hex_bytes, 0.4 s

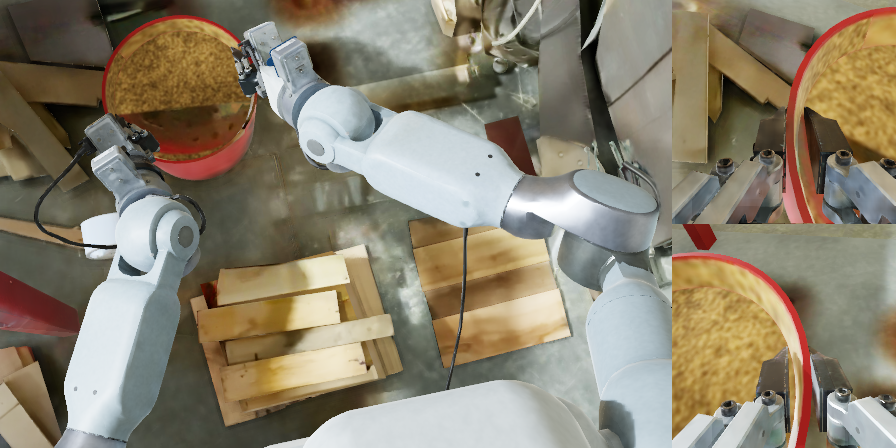R -149 1230 534, -50 61 61, 83 13 55, 13. L -330 1227 418, -37 60 71, 83 -13 54, 12. Camera 1440, 0 98 21, 100 0 0

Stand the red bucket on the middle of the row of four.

6E29B361C70E8258C2FFF72B9C273A7197D48B5FFF
